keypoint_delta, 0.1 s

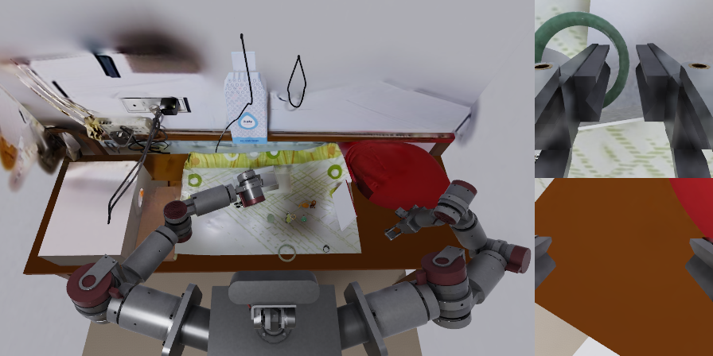R 456 1133 443, -2 95 31, 75 -19 63, 82. L -81 1248 672, 1 92 40, 99 -5 10, 18. Camera 1280, -1 87 49, 100 2 0

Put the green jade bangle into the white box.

R502500501 L500500500502500502493499502
